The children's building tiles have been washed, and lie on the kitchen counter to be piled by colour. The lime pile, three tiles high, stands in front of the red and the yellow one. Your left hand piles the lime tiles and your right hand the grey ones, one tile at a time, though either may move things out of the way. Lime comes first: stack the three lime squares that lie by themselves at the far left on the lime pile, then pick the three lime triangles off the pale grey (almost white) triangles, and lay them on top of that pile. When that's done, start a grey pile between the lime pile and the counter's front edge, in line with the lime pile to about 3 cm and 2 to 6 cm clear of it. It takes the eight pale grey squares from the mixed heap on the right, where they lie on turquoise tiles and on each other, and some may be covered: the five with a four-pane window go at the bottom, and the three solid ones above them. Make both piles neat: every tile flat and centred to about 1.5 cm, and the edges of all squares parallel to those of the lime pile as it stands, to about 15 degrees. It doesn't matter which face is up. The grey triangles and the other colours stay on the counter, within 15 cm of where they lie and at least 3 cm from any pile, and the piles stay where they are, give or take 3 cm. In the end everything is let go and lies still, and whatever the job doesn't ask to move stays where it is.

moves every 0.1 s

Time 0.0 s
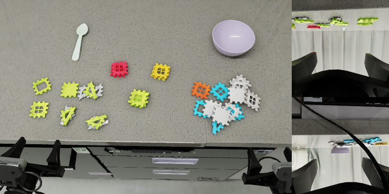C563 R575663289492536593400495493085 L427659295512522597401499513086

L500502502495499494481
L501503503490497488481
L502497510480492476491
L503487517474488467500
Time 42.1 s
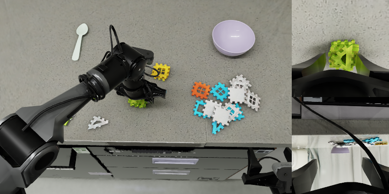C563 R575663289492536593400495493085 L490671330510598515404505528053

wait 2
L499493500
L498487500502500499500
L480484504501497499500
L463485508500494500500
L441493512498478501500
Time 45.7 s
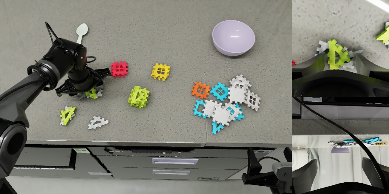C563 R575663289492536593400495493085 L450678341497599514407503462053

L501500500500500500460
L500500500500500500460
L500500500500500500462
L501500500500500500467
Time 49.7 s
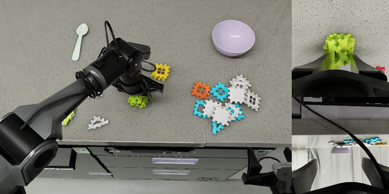C563 R575663289492536593400495493085 L488669334510598517403505525035

hold
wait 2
L500500501500500500520
L500500501500500500520
L500500500500500500516
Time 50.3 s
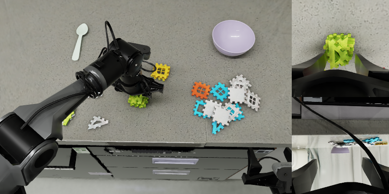C563 R575663289492536593400495493085 L488670334510598517403505525052

hold
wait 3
L499493500
L499486500502500499500
L485482497
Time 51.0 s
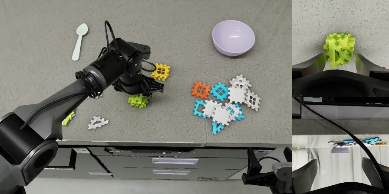C563 R575663289492536593400495493085 L488669334510598518403506525053

L471479492500500500500
L451489486499501501500
L437501482498503502500
L431509479498505502500
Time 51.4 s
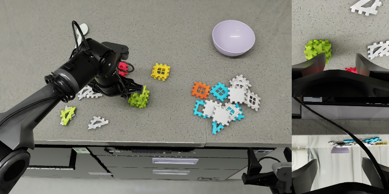C563 R575663289492536593400495493085 L471665330509598517403505525053

L431511481500507502500
L432512482501507501500
L433513482501507501500
L439514483500506500500
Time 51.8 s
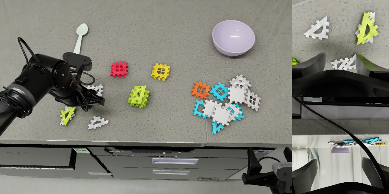C563 R575663289492536593400495493085 L446668324508598518405503530053

L445515484499504500500
L464518489499503500500
L480521494
L494516498
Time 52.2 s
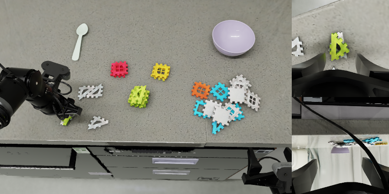C563 R575663289492536593400495493085 L433672321508598518406502533053

L500511499
L503507500
L503507499
L503506499
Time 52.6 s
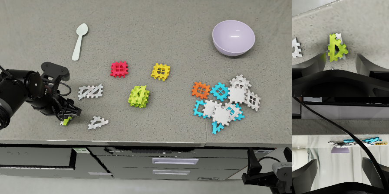C563 R575663289492536593400495493085 L433673321508598518406502533053

L503506499
L502506499
L501505499
L501504499
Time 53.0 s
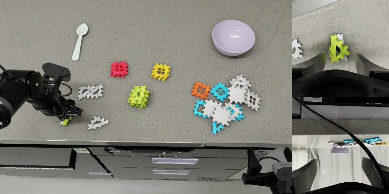C563 R575663289492536593400495493085 L433674321509598517406503533053

L500502499
hold
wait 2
L500505500
L500511500
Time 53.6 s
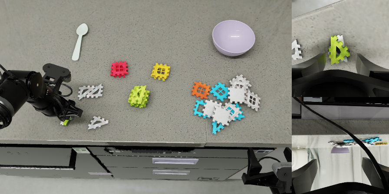C563 R575663289492536593400495493085 L433675321509598517406503533053

L500513500
L500511501
L500506501
L500502501
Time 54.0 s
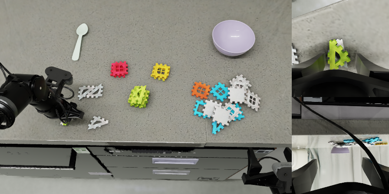C563 R575663289492536593400495493085 L433679321509598516406503533053

hold
hold
hold
L500500500500500500460
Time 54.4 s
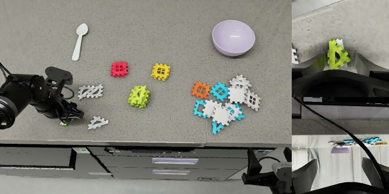C563 R575663289492536593400495493085 L433679321509598516406503533046

L500500500500500500460
L500500500500500500462
L500500500500500500466
L500500500500500500466
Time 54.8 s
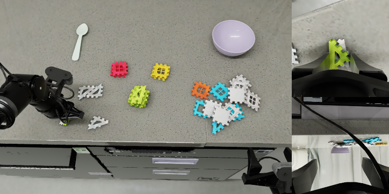C563 R575663289492536593400495493085 L433679321509598516406503533035

L500500500500500500466
L500492500
L500484500
L500479500
L500475500
L500481500
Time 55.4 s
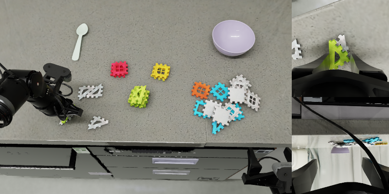C563 R575663289492536593400495493085 L433674321509598516406504533035

L500488499
L500493499
L500494499
L500493500
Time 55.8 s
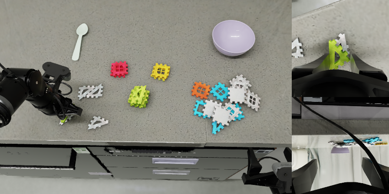C563 R575663289492536593400495493085 L433673321509598516406504533035

L500494500
L500495500
L500497500
hold
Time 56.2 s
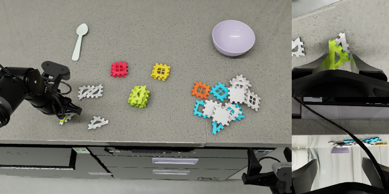C563 R575663289492536593400495493085 L433672321510598516406504533035

hold
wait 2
L510498503
L521496506
L541492511501499499490
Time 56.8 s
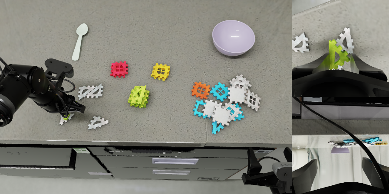C563 R575663289492536593400495493085 L438670323510598518406503534035

L556492514500497499490
L566491516500494499490
L569490516499492499490
L569489517499492500490
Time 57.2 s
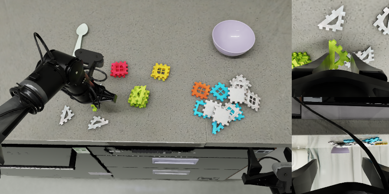C563 R575663289492536593400495493085 L461666328510598518404505529035

L569488517500493500490
L565489516502495499490
L561490515503496498490
L544500511502498499490
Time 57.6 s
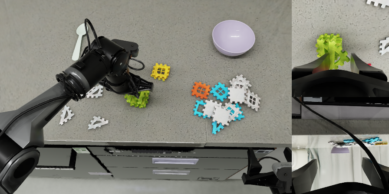C563 R575663289492536593400495493085 L483664332511597520403506524035

L528509508500499501490
L512512504
L503511503500499502490
L500503502
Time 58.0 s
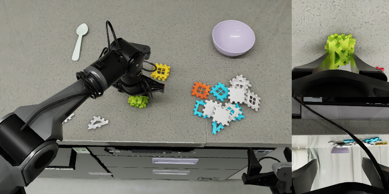C563 R575663289492536593400495493085 L488669333509598517403505523035

L500498502
L500497502
L500497502
L500496502
L500496502
L500497502
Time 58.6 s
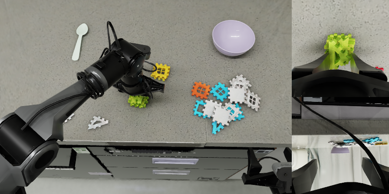C563 R575663289492536593400495493085 L488669333508598518403504522035

L500497502
L500497501
L499498500
L500498499
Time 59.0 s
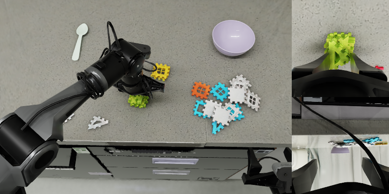C563 R575663289492536593400495493085 L488669334509598519403504523035

L500498500
hold
hold
hold
R500502500496503505481 L500499500500500500528
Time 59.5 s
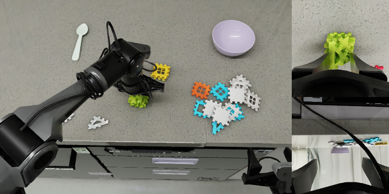C563 R575663289492537593400495493080 L488669334509598519403504523037

R500504501491506511481 L500499500500500500528
R501501503483512522491 L500500500500500500523
R501495506478518530500 L500500500500500500505
R500488513476524537500 L499493500501500500500
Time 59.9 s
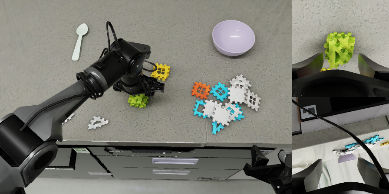C563 R576665290494552585405472510067 L488668334509598519403504523062

R499486519474528539500 L498486499502500499500
R498487526473531540500 L480482495
R499488530472534538500 L462481489500500501500
R499493534471534536500 L441489485502500502500
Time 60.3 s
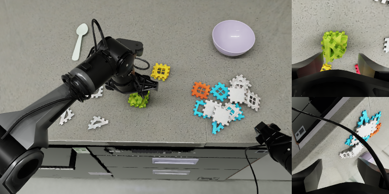C563 R576661298494572569436444553067 L482662332510597522403505523062

R499496537470535535500 L428497483505500501500
R499501540469536534500 L424502483510500500500
R498504541469536534500 L425503486514500499500
R499510541467535532500 L425503487515500499500
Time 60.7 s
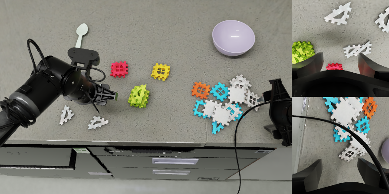C563 R577664314488588545487454588067 L455660325511594533402504521062

R498511539467534531500 L426503488515500499500
R497510530471529527500 L431504489510500500500
R496507520475524523500 L438505490506501500500
R494499507482515517500 L455506494
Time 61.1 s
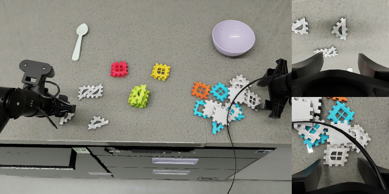C563 R579672328476594526529481594067 L431659320510589544402501521062

R492493498487509512500 L468506498
R490486490492503508500 L485507502
R490482487495500506500 L495508504
R490480485497498506500 L501509505498500497500
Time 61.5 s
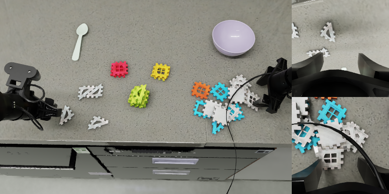C563 R579675331474594521536489592067 L425658319511588545403500523062

R490480484497498505500 L502509505498499497500
R490481484497498505500 L502509505498499497500
R489481484497497505500 L501508505498499498500
R490483485498497504500 L501506504
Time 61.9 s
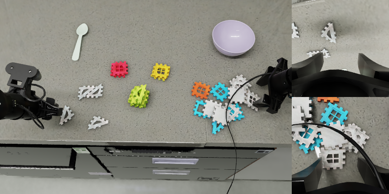C563 R578672330472594521536490593067 L425660320512589544402502522062

R493487488498498503500 L500503503
R495493491498498503500 L500501502
R497498494498499502500
R498500497
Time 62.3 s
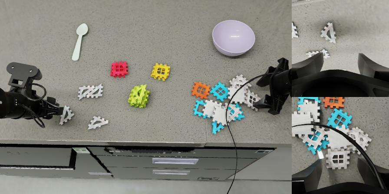C563 R577670327469593519536493593067 L425661320512589544402503522062

hold
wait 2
R499511500
R499522500
R499526501
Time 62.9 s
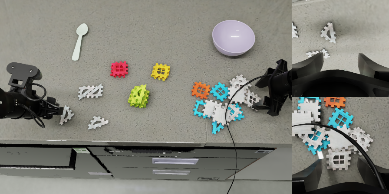C563 R576672327469593519535492593067 L425661320512589544402503522062

R498526501
R498519501
R498512501
R499508501
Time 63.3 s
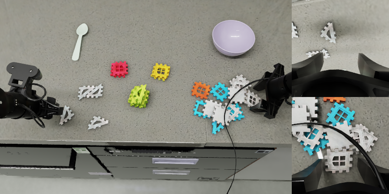C563 R577676327469593520536492593067 L425661320512589544402503522062

R499506500
R498506500
R498506500
R499505500
R499504499
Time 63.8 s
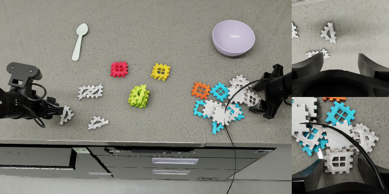C563 R576677327469593520536492593067 L425661320512589544402503522062

R499502500
hold
hold
hold
hold
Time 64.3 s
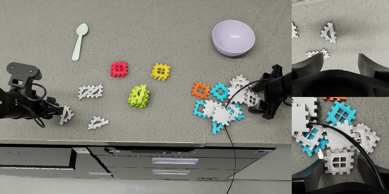C563 R576678327469593519536493593067 L425661320512589544402503522062

R500500500500500500460
R500500500500500500460
R500500500500500500460
R500499500500500500460
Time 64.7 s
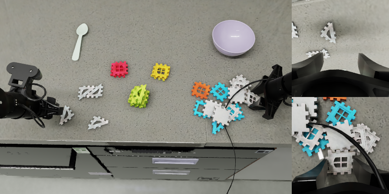C563 R576678327469593519536493593047 L425661320512589544402503522062

R500500500500500500460
R500500500500500500460
R502492499
R504484499
R504479498
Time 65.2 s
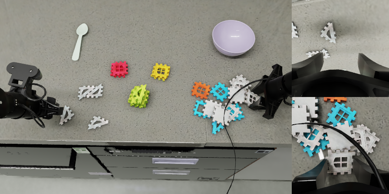C563 R576676327468593519535493593047 L425661320512589544402503522062

R505476498
R506482498
R506488498
R505493499
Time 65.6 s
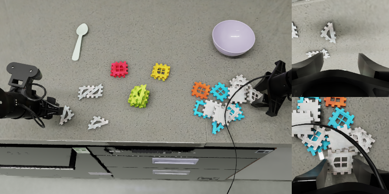C563 R576672327468593519535493593047 L425661320512589544402503522062

R505494499
R505494499
R505494499
R504496499
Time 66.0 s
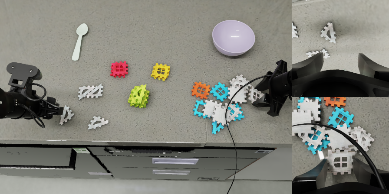C563 R577672327468593519535493593047 L425661320512589544402503522062

R503497500
hold
hold
hold
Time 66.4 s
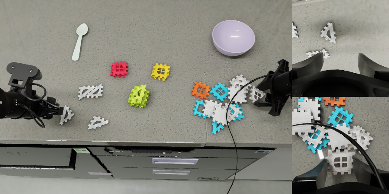C563 R577671327469593519535493593047 L425661320512589544402503522062

hold
R491496498501500499490
R483491496501498499490
R461493491504489496490
R441498486506480493490
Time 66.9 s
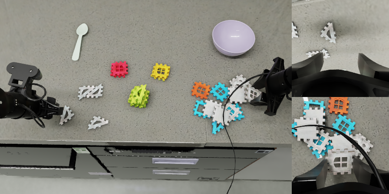C563 R571668326470593520529489595047 L425661320512589544402503522062

R429503482509466488490
R426504483512457484490
R428504484514449482490
R430504485514444480490
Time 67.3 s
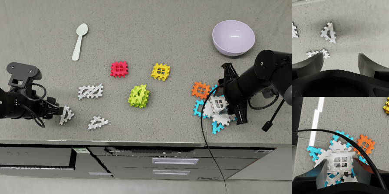C563 R546668320476596516478479595047 L425661320512589544402503522062

R432503486513442480490
R431502488511441481490
R430503487508444482490
R429504484505447482490
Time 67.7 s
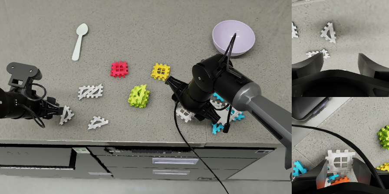C563 R523667317485598512422481559047 L425661320512589544402503522062

R428503484506459488490
R427502485507469493490
R432506487507482498490
R437509489506491501490
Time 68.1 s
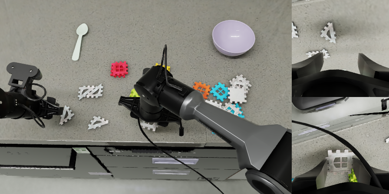C563 R498669313487599511406485529047 L425661320512589544402503522062

R458521493502497498490
R476530498500499495490
R491527502500499495490
R498519504501498496490
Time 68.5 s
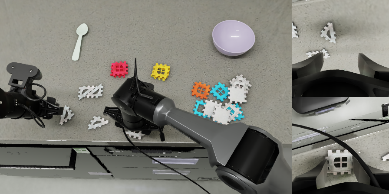C563 R490678310492599507405490530047 L425661320512589544402503522062

R498506505503498499490
R497499505504498500490
R498499505504498500490
R498499505504498500490
R498499505504498500490
R498499505504498500490
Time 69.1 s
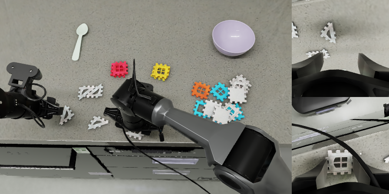C563 R490679311493599508405491530047 L425661320512589544402503522062

R499499504504498500490
R499499503
hold
hold
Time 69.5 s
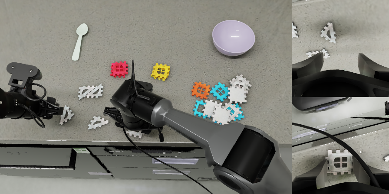C563 R490679312493599510405491528047 L425661320512589544402503522062

hold
hold
R500500499500500501521
R500500499500500500521
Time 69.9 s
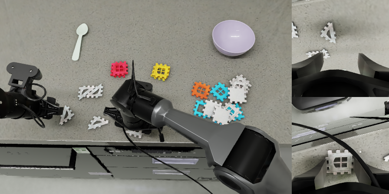C563 R490679312493599511405490528057 L425661320512589544402503522062

R500500500500500500516
hold
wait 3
R501491500500500501500
R502483500501500503500
